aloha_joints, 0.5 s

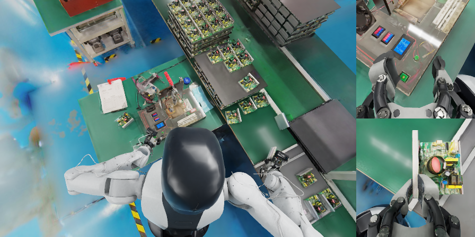R joints -12 45 -34 -118 -1 9 -8, 160 -611 208, 64 -36 -68, -48 -88 0, 8. L joints 79 -22 -25 -127 41 35 2, 314 169 185, 76 -38 -52, -44 -90 1, 59. Camera 77 23 1299, 31 0 -95, 3 -100 1
[1.384, -0.393, -0.441, -2.215, 0.713, 0.608, 0.027, 0.49, -0.202, 0.781, -0.589, -2.058, -0.023, 0.158, -0.136, 0.06]

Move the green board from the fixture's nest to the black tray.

[1.384, -0.393, -0.441, -2.214, 0.713, 0.607, 0.026, 0.50, -0.190, 0.855, -0.639, -2.009, 0.081, 0.177, -0.183, 0.00]
